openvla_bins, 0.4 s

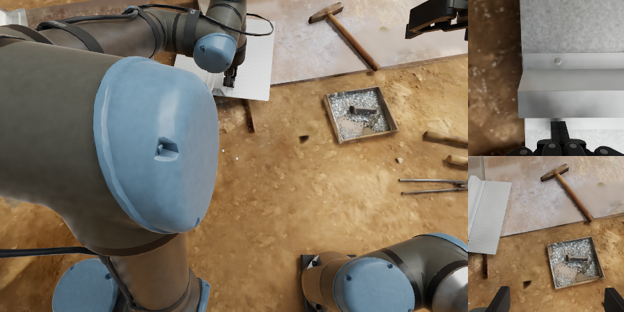R 310 -188 416, -1 -14 99, 100 2 1, 87. L -9 -217 813, -1 36 93, 12 -93 36, 1. Camera 758, 1 -35 -94

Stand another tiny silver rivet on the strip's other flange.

128 128 128 128 128 128 254 128 126 118 129 128 128 55
